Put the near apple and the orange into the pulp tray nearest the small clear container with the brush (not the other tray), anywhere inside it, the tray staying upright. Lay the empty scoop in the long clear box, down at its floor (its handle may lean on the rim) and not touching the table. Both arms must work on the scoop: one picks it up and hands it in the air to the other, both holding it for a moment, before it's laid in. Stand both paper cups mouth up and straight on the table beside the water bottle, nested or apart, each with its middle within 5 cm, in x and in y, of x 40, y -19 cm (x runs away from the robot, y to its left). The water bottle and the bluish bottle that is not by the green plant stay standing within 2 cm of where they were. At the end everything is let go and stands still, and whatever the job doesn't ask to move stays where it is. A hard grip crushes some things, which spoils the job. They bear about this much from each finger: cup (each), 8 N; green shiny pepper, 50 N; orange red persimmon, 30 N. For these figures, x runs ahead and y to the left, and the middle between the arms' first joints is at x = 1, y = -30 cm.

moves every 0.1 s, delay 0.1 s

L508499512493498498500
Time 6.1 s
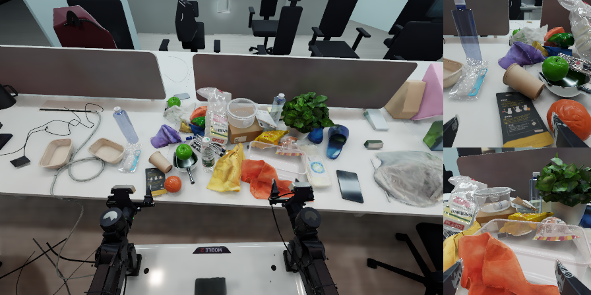C550 R564669349492502600599510508088 L421676345502517599600497499088

L516499524486497497500
L517490531487494496500
L516487532488493495500
L516491531487493495500
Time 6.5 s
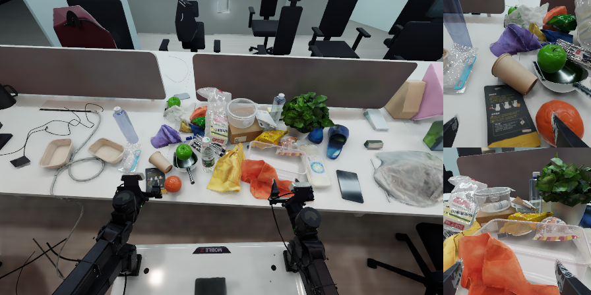C550 R564669349492502600599510508088 L429676355501538592600493502088

L517495530485493495500
L517499529484493495500
L518501528483494496500
L517503527482494496500
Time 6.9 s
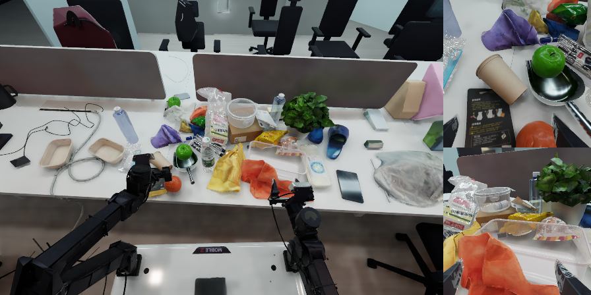C550 R564669349492502600599510508088 L436675368498557582599488511088

L517504527482494496500
L518507526482495496500
L520508525482495496500
L520509524482495496500
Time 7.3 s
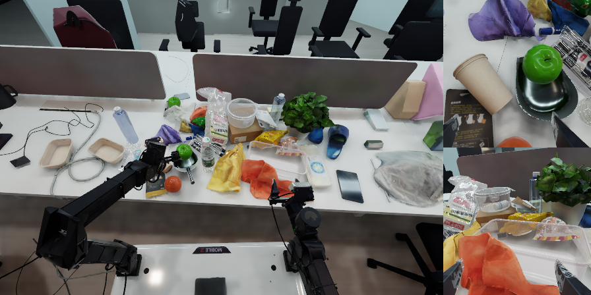C550 R564669349492502600599510508088 L443677380497574567597486520088

L519510524482495496500
L517510521483496496500
L514509516485497497500
L511507512487497497500
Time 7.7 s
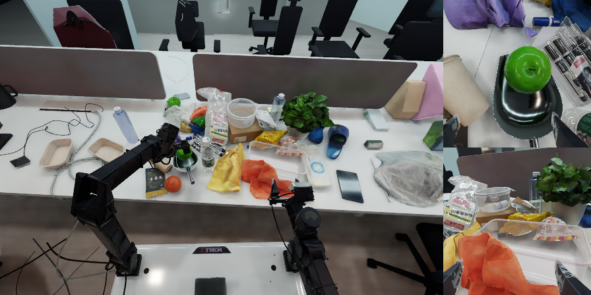C550 R564669349492502600599510508088 L451680390499586551595485527088

L505504505492498499500
L503503503493498499500
L504502506494498499500
L505503506494498499500
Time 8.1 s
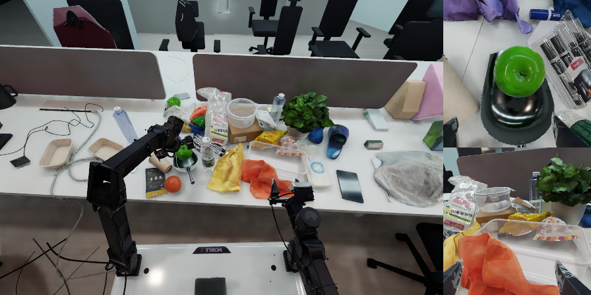C550 R564669349492502600599510508088 L454682394501591542594485530088

L503502504494498500500
L503501503495499500500
L502501503496499500500
L502502503496499500500
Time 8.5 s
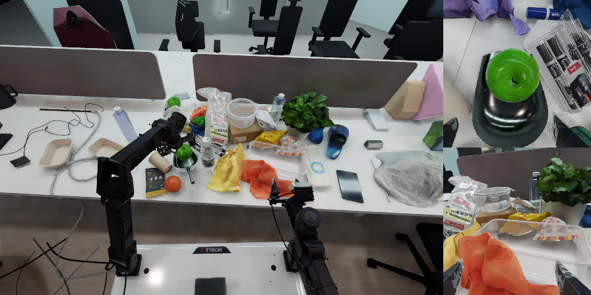C550 R564669349492502600599510508088 L455683396501593537594486532088

L502501503495498500500
L501501501497499500500
L499500498
L498499498
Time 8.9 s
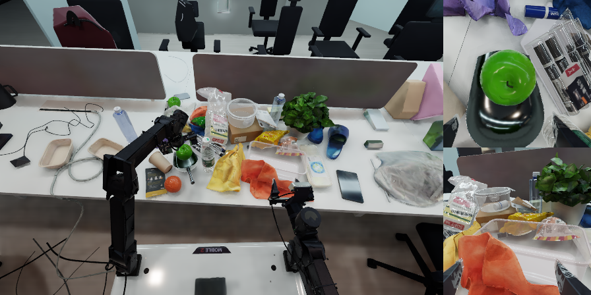C550 R564669349492502600599510508088 L456683398501594535593486533088

L498499498
L498499498
L498499498
L498499498
L498499499
hold
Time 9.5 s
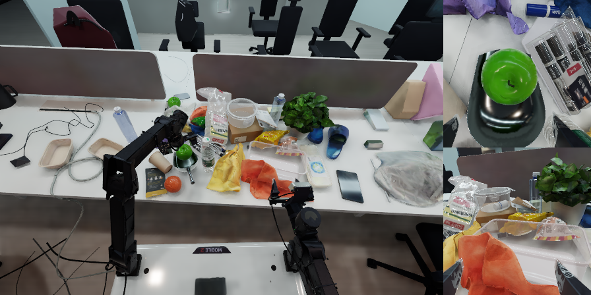C550 R564669349492502600599510508088 L456684397501594534593487534088

hold
hold
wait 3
L500510508
L500521516
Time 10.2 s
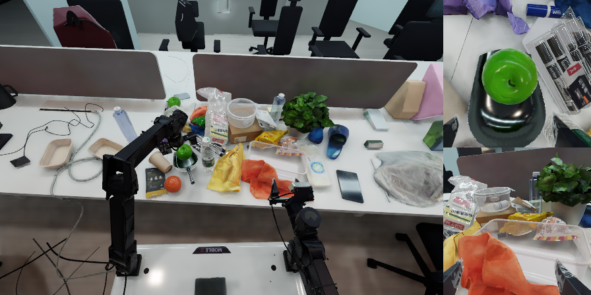C550 R564669349492502600599510508088 L456683398501594534593487534088

L501529519
L502527515
L503520512
L502513508
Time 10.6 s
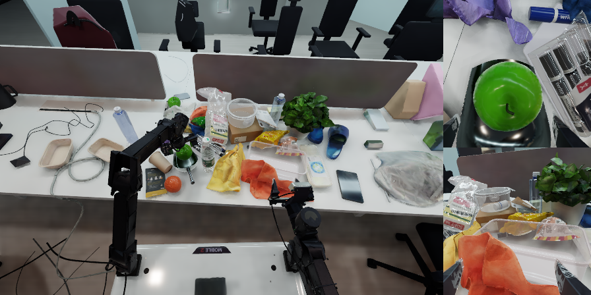C550 R564669349492502600599510508088 L456693403501594534593487535088

L501512506
L502513505
L502514505
L502513504
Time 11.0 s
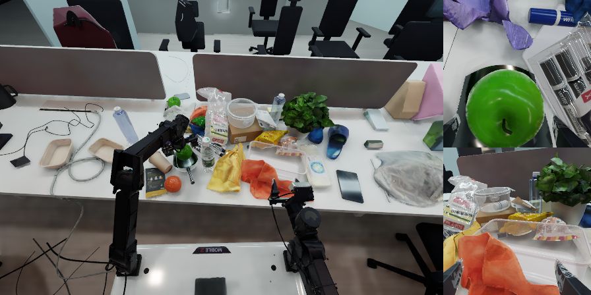C550 R564669349492502600599510508088 L456696405500594534593487535088

L502511505
L502511504
L501511504
L501509504
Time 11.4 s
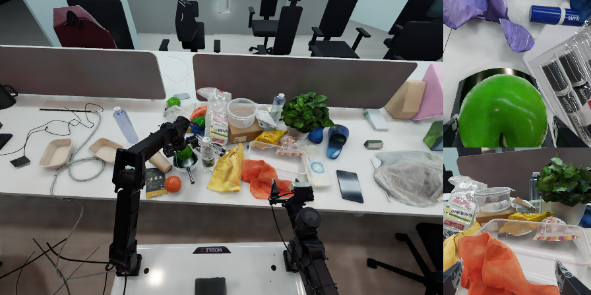C550 R564669349492502600599510508088 L456699406500594534593487535088

L501507503
L502505501
L502504501
L502504501
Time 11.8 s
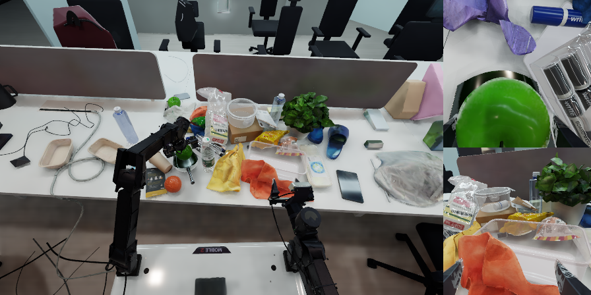C550 R564669349492502600599510508088 L456700406500594534593487535088

L502504501
L502503501
L501502500
hold
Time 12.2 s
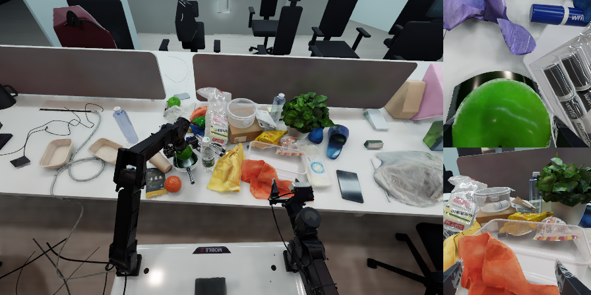C550 R564669349492502600599510508088 L456701406501594534593487534088

hold
hold
hold
L500500500499500500472
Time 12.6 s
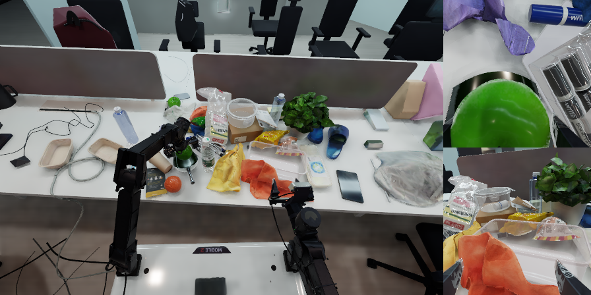C550 R564669349492502600599510508088 L456701406501594534593487534088

L500500500499500500472
L500500500500500500481
L500500500500500500483
L500500500500500500483
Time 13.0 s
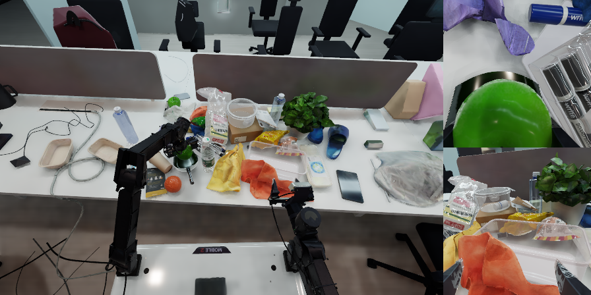C550 R564669349492502600599510508088 L456701406501594534593487534077

L500500500500500500483
L500478500501497501490
L500456500502494503490
L493444500503492505490
L488443499504491506490
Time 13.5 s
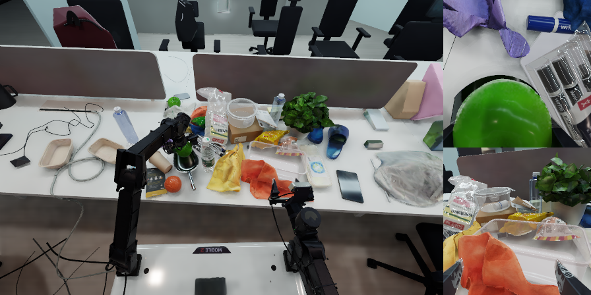C550 R564669349492502600599510508088 L457689407498594535592488538077

L476459498504490506490
L467472497503490506490
L461483498503491505490
L459486499504492505490
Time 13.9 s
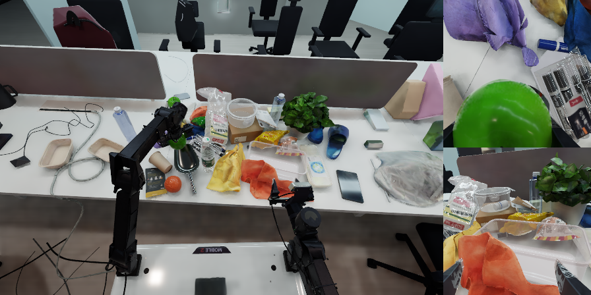C550 R564669349492502600599510508088 L447679405488593536588493547077

L460488500505493505490
L461489502505493505490
L462492502505494505490
L461493501505494505490
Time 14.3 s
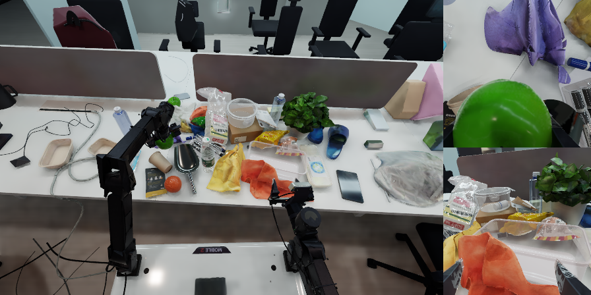C550 R564669349492502600599510508088 L433677404481591537584496554077

L461494501505494505490
L461494502506494505490
L461495502505494505490
L461495502505494505490
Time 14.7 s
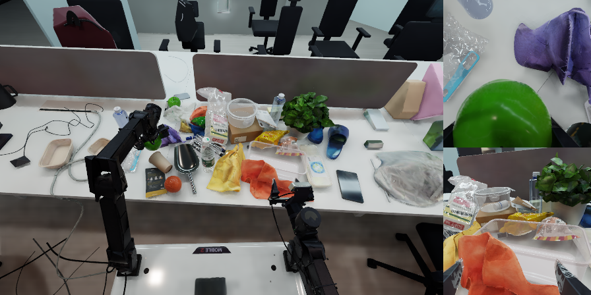C550 R564669349492502600599510508088 L418678403474589537580498560077

L460495502505494505490
L460494501505495505490
L460494501505495505490
L461494502505494505490
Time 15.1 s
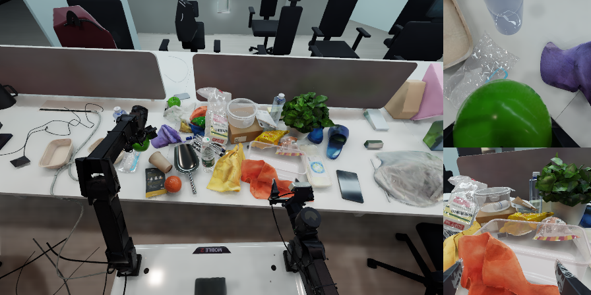C550 R564669349492502600599510508088 L404679402469587538576499565077

L475494503504496504490
L478494502504497504490
L477494501504497504490
L475494501504496504490
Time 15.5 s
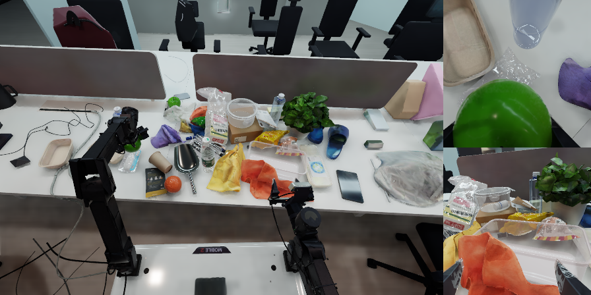C550 R564669349492502600599510508088 L396680401465586538573500568077

L482493502503497504490
L486493502503498503490
L486493502503498503490
L485494502503497503490
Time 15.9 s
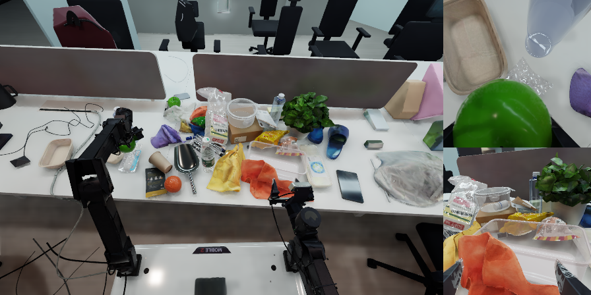C550 R564669349492502600599510508088 L390680401462584538571500570077

L487494502503497503490
L488494502503498503490
L488495501503498503490
L488495501503498503490
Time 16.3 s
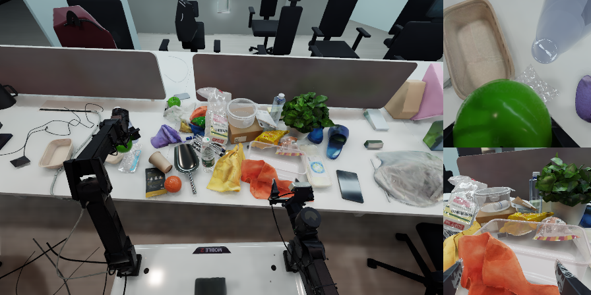C550 R564669349492502600599510508088 L387680401461584538570500571077

L489493502503498503490
L491491502503498503490
L494492502502498502490
L496492502502499502490
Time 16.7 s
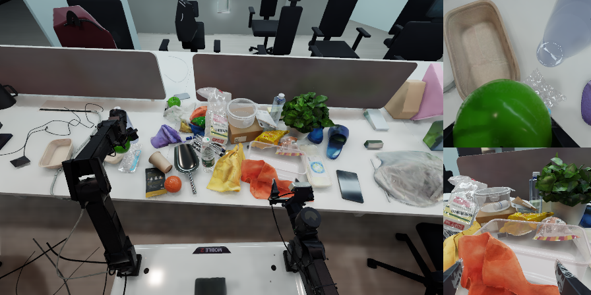C550 R564669349492502600599510508088 L385680400460583538569500572077

L496492502502499502490
L496494502502499502490
L496494502502499502490
L496494502502499502490
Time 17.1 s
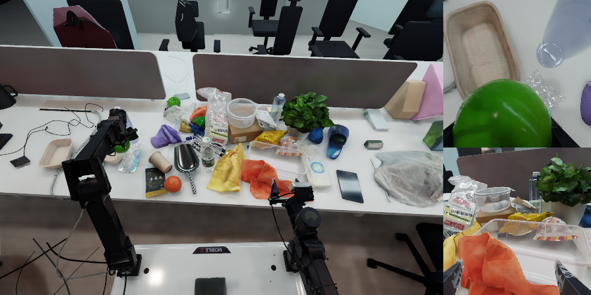C550 R564669349492502600599510508088 L384680400459583538569501572077

L497495502
L499496501
L500497501
L500499500
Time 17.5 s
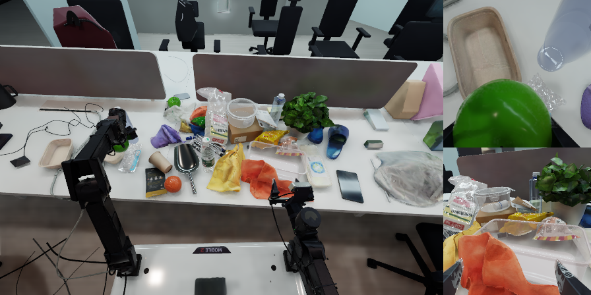C550 R564669349492502600599510508088 L384678401458582539569500573077

hold
hold
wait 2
L488502505501500501490
L476502510502501502490
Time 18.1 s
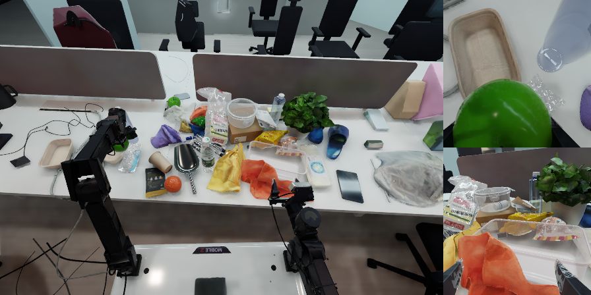C550 R564669349492502600599510508088 L383678401458581540569500573077

L468503514502501502490
L469504515502502502490
L472504516503503501490
L472504516503503501490
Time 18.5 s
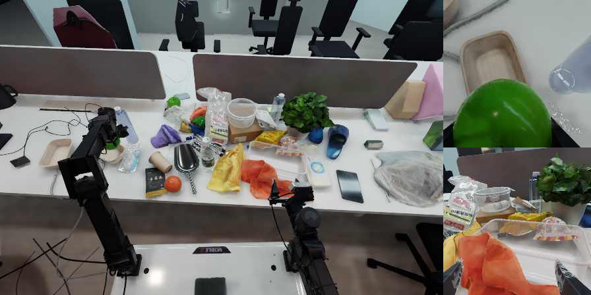C550 R564669349492502600599510508088 L370679405454578542569501573077

L471504516503502501490
L471505516503502502490
L472507516503503502490
L472509516503503501490
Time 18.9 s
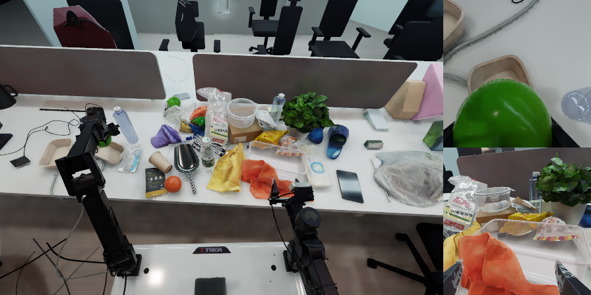C550 R564669349492502600599510508088 L357680410452575545569501572077

L475515515503503501490
L478521514503502501490
L489526510
L497525507
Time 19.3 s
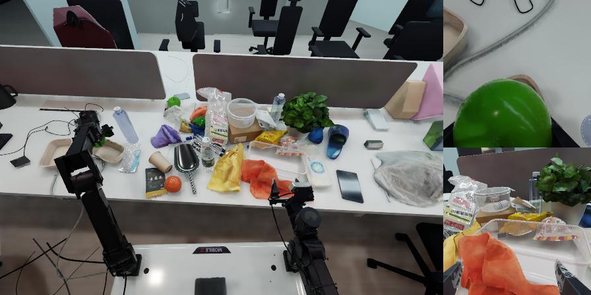C550 R564669349492502600599510508088 L348687413450573546570502572077

L501521506
L502514505
L502512504
L502513504
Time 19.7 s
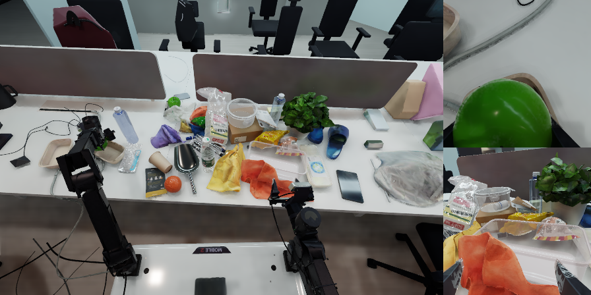C550 R564669349492502600599510508088 L348692413450573547570501572077

L502515503
L503514503
L503511503
L503511503
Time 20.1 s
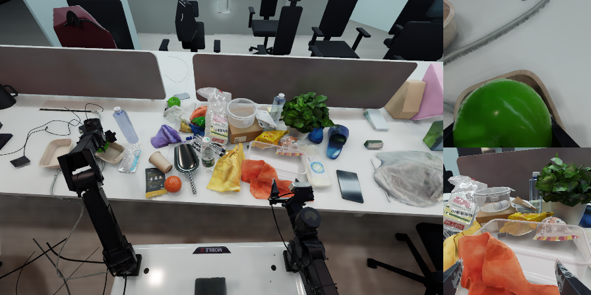C550 R564669349492502600599510508088 L348696413450573547570501572077

L503512503
L503511503
L503507503
L502505503
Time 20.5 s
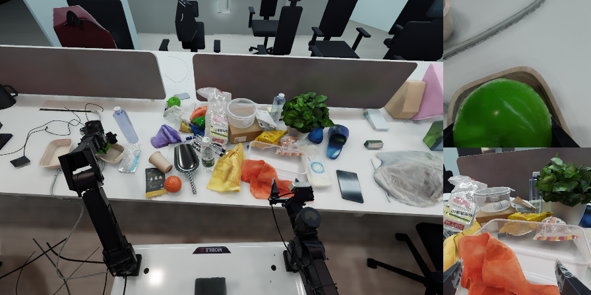C550 R564669349492502600599510508088 L348698413450573547570501572077

L502504503
L503504503
L503504503
L503504503
L502503502
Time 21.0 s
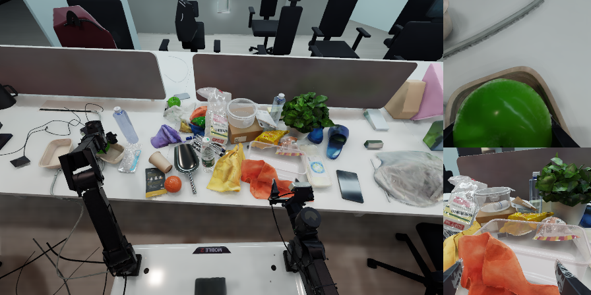C550 R564669349492502600599510508088 L348699414451573548570501571077

L501501502
hold
hold
hold
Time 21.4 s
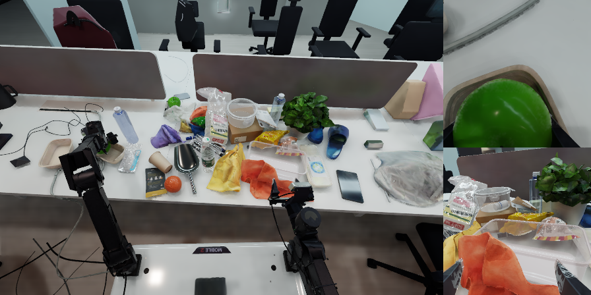C550 R564669349492502600599510508088 L349699414452573548571500571077

hold
L500499500500500500514
L500499500500500500511
L500500500500500500508
hold
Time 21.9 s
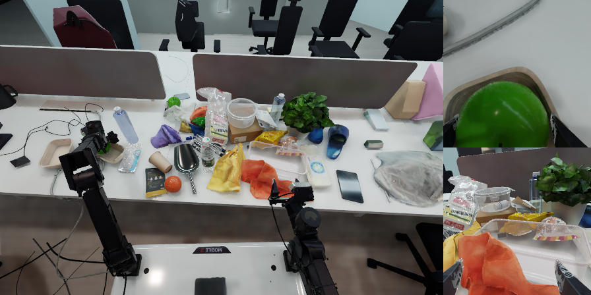C550 R564669349492502600599510508088 L348699414451573549571500571086

L501502499
L501501499
L504480495
L507458492
L515452488499501499500
